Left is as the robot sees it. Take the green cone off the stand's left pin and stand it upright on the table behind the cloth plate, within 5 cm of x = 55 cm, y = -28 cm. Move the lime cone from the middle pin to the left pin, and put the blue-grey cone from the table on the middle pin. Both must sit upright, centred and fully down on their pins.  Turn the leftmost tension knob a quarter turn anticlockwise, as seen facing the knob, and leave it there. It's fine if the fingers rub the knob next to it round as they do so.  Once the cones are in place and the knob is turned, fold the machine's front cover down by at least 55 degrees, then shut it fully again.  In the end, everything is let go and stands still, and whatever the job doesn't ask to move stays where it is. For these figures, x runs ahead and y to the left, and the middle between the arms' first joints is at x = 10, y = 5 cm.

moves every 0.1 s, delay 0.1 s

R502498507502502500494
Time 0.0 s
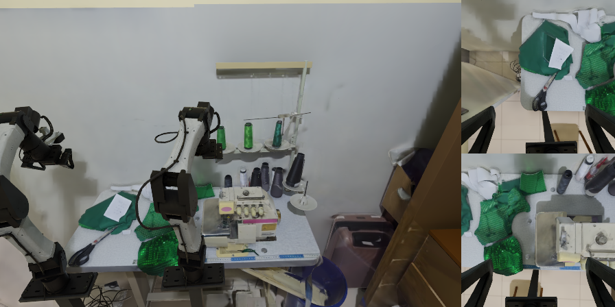C531 R472623446494590543600503509098 L342624437498590543600498509098

R504496514504505500494
R507494527506508500488
R509492537508511500488
R512488548511514500488
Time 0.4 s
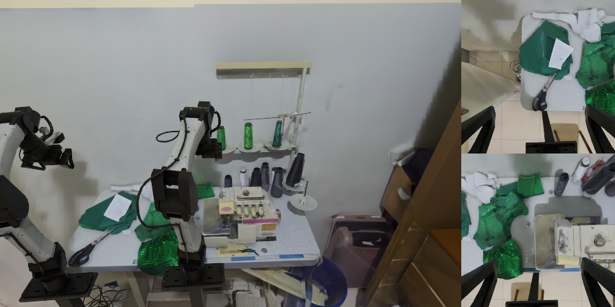C531 R474623450496589545600502505086 L342624437498590543600498509098

R513485556513516499488
R514483563515518499489
R515482568516519498494
R514484565515519498500
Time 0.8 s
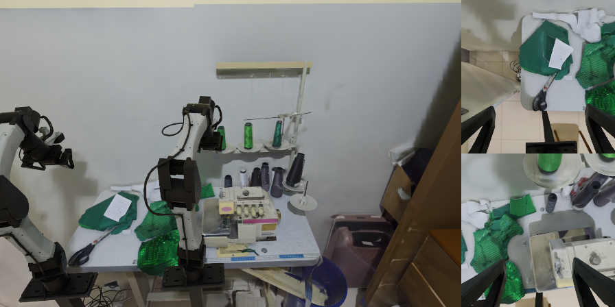C531 R477622466503585553600502491070 L342624437498590543600498509098

R513484562514518497500
R512484553512516497500
R511485548511514497500
R509487539510512498500
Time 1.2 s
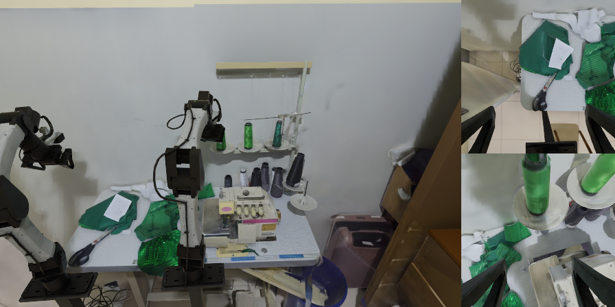C531 R481620484514579559597500476069 L342624437498590543600498509098

R507489533508510498500
R504491526507507498500
R502492522506505499500
R501494514504503499500
